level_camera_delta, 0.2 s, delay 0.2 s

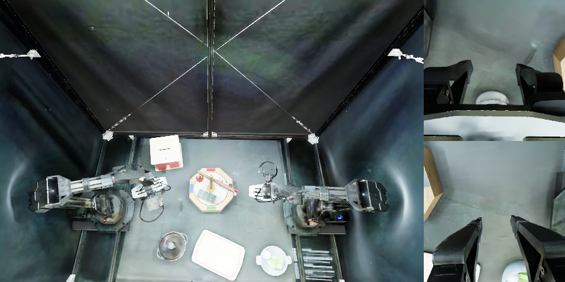R 236 1092 261, 1 98 18, 100 1 -9, 35. L -253 1095 266, 6 99 -16, 92 0 39, 57. Camera 1247, 1 90 44, 100 -1 0

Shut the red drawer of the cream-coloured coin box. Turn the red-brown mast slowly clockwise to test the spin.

done
